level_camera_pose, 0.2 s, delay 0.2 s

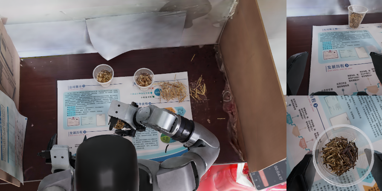R -70 1124 303, -55 82 15, 28 2 96, 63. L -212 1093 244, 8 31 95, 100 0 -8, 81. Camera 1179, 0 95 32, 100 0 0
R483781326445582515528502596063 L447773311508531595600500492081

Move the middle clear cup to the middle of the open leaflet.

R482783326444581515529502596048
